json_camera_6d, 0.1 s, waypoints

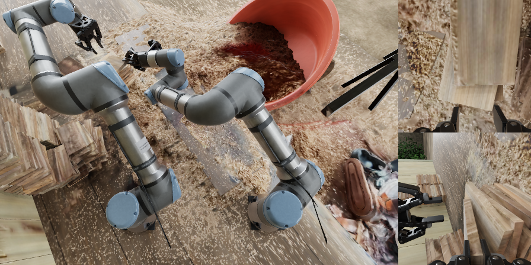R -365 -359 1018, -88 -11 46, 35 50 79, 16. L -515 -425 1037, 17 42 89, -53 80 -28, 44. Camera 949, -2 -41 -91
{"right": {"position": [-0.365, -0.359, 1.018], "rotation": [0.317, -0.857, 0.406, 0.345, 0.504, 0.792], "gripper": 0.016}, "left": {"position": [-0.515, -0.425, 1.037], "rotation": [0.832, 0.424, -0.358, -0.530, 0.800, -0.281], "gripper": 0.044}}

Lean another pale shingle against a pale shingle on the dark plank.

{"right": {"position": [-0.358, -0.373, 0.992], "rotation": [0.315, -0.861, 0.400, 0.350, 0.497, 0.794], "gripper": 0.000}, "left": {"position": [-0.514, -0.425, 1.037], "rotation": [0.831, 0.431, -0.351, -0.532, 0.801, -0.276], "gripper": 0.043}}
